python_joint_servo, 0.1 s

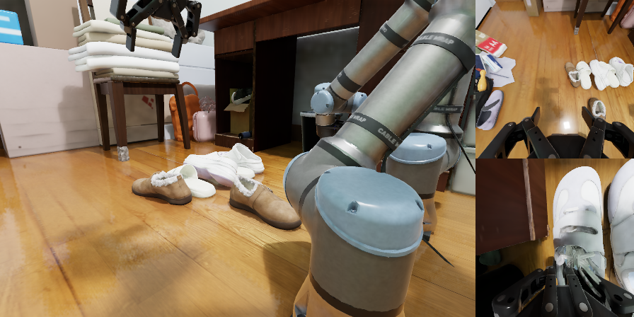R joints -100 -88 -137 -39 70 170, 339 -511 74, 2 -35 -94, 3 94 -35, 14. L joints -44 -53 -111 -85 71 42, 371 280 414, 47 0 -88, 0 -100 -1, 88. Camera -64 522 339, 66 -71 -26, -73 -68 0
right.servo_j([-1.752, -1.545, -2.390, -0.684, 1.220, 2.967])
right.gripper.move(0.014)
left.servo_j([-0.771, -0.922, -1.946, -1.487, 1.235, 0.730])
left.gripper.move(0.088)

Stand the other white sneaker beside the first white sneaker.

right.servo_j([-1.749, -1.584, -2.411, -0.629, 1.214, 2.970])
right.gripper.move(0.033)
